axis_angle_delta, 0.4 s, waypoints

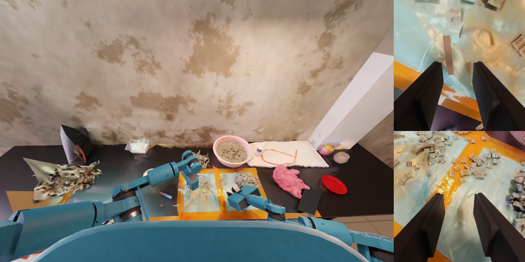R 408 -196 83, 55 33 -76, 52 -85 1, 29. L 476 46 37, 0 -1 -100, -84 -55 0, 28. Base. Camera 58 2 857, 76 0 -65, 0 -100 0

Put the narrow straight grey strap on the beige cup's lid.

right position: 0.0 0.0 0.0; gripper: 2.9
left position: 0.3 0.2 0.0; gripper: 2.9
base: 0.0 0.0 0.0
